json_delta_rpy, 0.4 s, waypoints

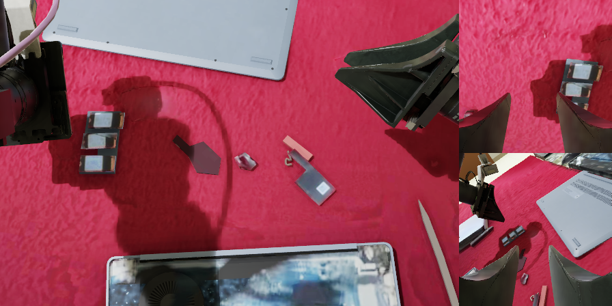R 465 -104 137, 52 84 14, 78 -40 -49, 32. L 439 248 60, 53 7 -84, 10 -99 -2, 50. Camera 158 12 702, 35 2 -94, 1 -100 -2

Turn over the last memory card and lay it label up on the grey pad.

{"right": {"position": {"x": -0.1, "y": 0.0, "z": -0.1}}, "left": {"position": {"x": -0.9, "y": 40.1, "z": 28.5}, "rotation": {"roll": -0.2, "pitch": -3.8, "yaw": 5.6}}}
